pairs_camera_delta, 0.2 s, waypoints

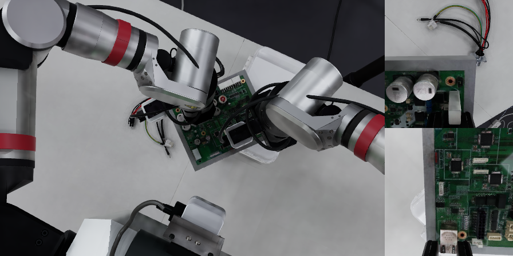R 160 -5 970, -8 19 98, -41 -90 14, 16. L 2 -56 983, 0 15 99, -40 -90 14, 13. Camera 1166, 0 -16 -99

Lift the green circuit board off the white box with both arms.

R: position x=-6 y=+6 z=+0 rotation rx=+0.0 ry=+0.3 rz=+1.9 grip=-16 | L: position x=-5 y=+2 z=+0 rotation rx=+0.0 ry=+0.2 rz=+1.6 grip=-13
